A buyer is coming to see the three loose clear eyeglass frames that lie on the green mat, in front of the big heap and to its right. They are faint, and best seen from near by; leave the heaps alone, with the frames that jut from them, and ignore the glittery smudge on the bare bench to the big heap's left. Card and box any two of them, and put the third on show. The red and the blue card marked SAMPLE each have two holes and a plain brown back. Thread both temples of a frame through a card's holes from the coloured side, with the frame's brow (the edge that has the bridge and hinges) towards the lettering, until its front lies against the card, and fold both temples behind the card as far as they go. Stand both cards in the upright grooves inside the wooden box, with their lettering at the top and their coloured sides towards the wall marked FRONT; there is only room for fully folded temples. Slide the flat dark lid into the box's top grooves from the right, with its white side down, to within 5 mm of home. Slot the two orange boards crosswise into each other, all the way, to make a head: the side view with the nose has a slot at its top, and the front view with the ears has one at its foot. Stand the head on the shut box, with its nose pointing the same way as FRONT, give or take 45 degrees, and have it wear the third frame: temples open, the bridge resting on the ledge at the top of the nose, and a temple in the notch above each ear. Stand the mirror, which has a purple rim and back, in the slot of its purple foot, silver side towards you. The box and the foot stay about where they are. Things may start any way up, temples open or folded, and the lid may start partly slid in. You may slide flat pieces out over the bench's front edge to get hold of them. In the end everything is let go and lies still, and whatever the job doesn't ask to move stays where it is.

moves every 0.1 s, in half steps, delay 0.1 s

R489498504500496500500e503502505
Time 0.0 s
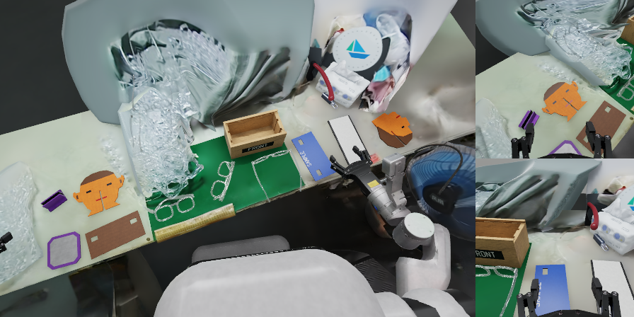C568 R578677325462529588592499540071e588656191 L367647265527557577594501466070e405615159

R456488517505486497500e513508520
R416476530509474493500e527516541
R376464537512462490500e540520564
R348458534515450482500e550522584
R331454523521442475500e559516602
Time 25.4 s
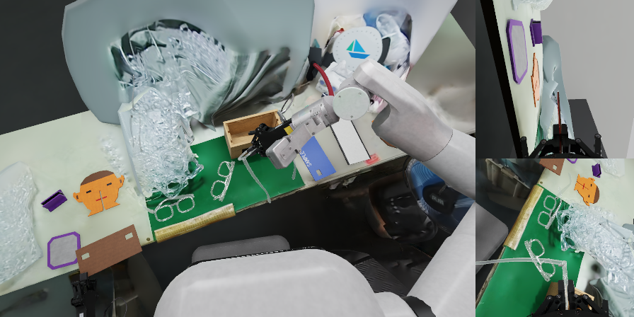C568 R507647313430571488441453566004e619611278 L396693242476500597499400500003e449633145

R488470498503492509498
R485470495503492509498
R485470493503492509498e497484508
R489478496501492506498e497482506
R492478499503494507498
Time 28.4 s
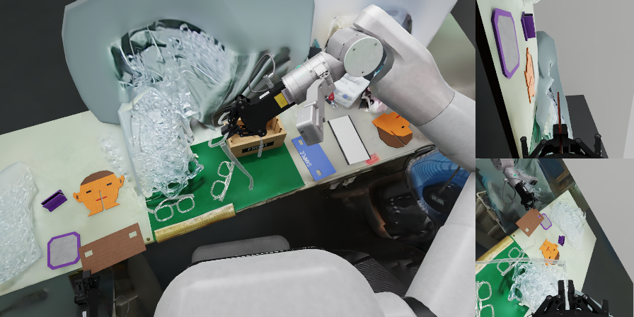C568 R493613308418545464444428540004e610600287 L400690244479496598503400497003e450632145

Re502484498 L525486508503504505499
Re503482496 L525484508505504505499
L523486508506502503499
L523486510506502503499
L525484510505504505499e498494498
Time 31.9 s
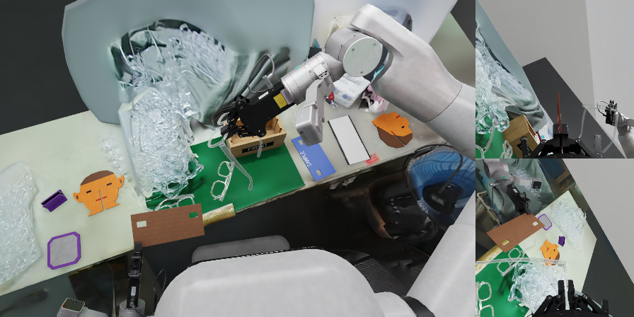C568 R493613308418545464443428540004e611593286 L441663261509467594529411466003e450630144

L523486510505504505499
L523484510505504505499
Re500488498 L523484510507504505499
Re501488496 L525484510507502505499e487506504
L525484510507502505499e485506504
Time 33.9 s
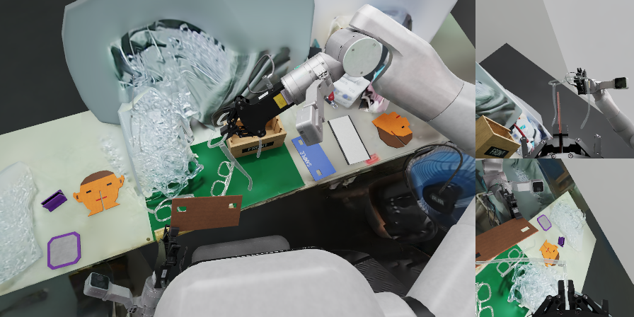C568 R493613308418544464443428540004e611590286 L466649268533450580541431441003e445639149

L517492505509504508499e476512512
L519492505509504508499
L526492504510504510499
L528490505512506510499
L525490506512506510499e478520519
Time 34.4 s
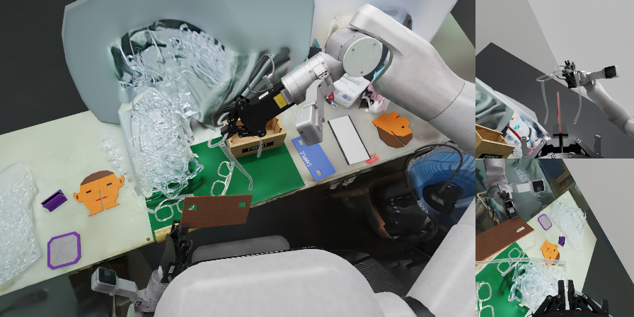C568 R493613308418545464443428540004e611590285 L472646269540446574544440433003e441643152

L521492506509504508499e475514516
L524492504510504510499
L528492503512506512499
L528490505514506513499
L528490505514506513499
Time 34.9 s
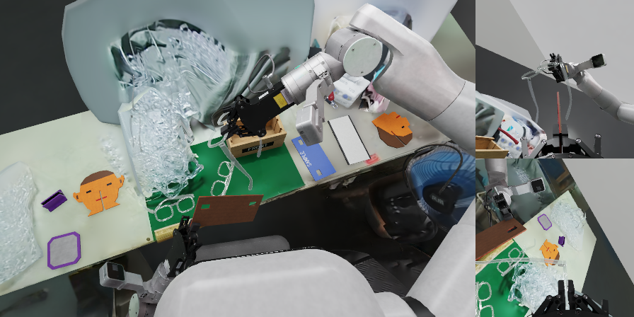C568 R493613308418545464443428540004e611590285 L479644269549443566546452425003e438648156

L528492505516506513499e471522527
L528492505516506513499e466522531
L530494505516508515499
L522494504512504512499
L521494506514504513499
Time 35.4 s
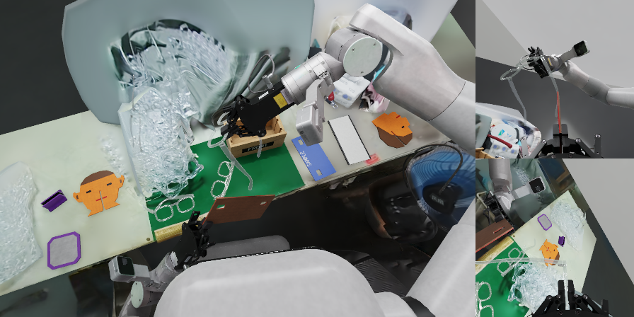C568 R493613308418544464443428540004e611590285 L485642270559442556547468418003e433653162

L525492506518506515499e474520534
L525492506519506518499e467520537
L527494507521508520499
L525494508523508522499
L517496507518504515499
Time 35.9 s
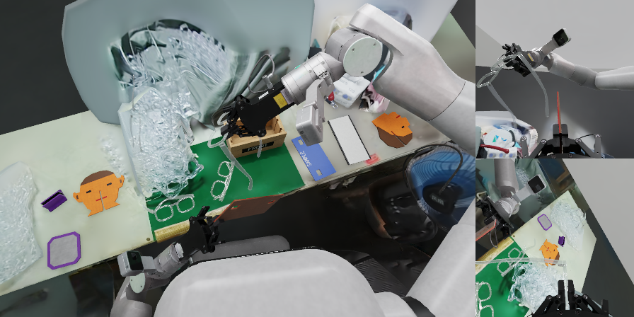C568 R493613308418544464443428540004e611590285 L492641271571444542545490411003e428657169

L515498509519504518499
L519500509523506522499e463514546
Re500490498 L510496510517504517499e461506538
Re500490498 L509502508517506519499
L512504510522506524499
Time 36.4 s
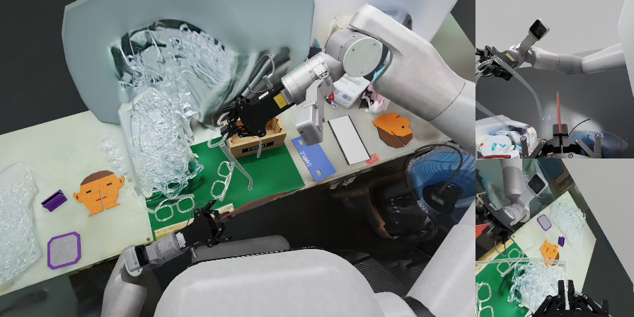C568 R493613308418544464443428540004e611589285 L496641272581450530540511409003e423660178

L506500511518502515499
L502500511518502515499
L504506511522504524499e462498542
L500502512517502517499e459492538
L498504510514502515499
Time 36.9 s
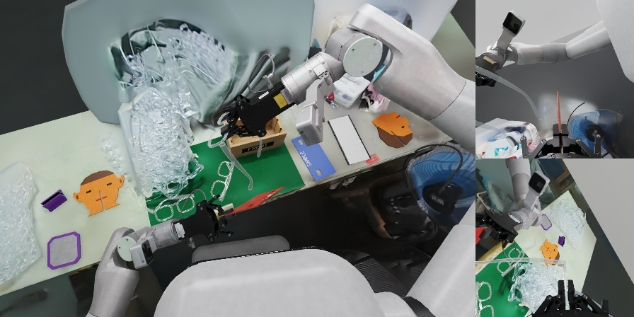C568 R493613308418545464443428540004e611589285 L497641274590460520534533412003e418661186

L500508510517504519499
L498506510517504519499
L496504511517502517499
L498506512517502517499e471488529
L498504512517502517499e468486533
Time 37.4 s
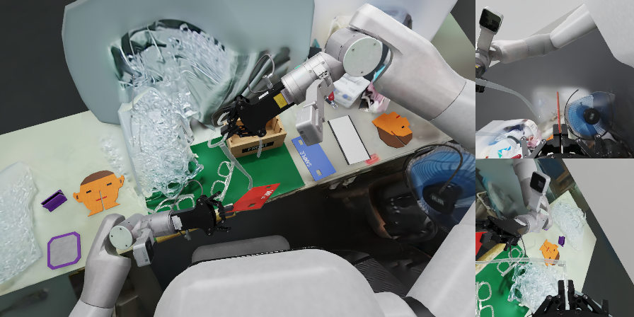C568 R493613308418544464443428540004e611589285 L497643276595472512525549417003e413661193

L499506508512502512499
L499504508512502512499
L501506508513502517499
L498504512517502517499
L499500508512502510499e476484522
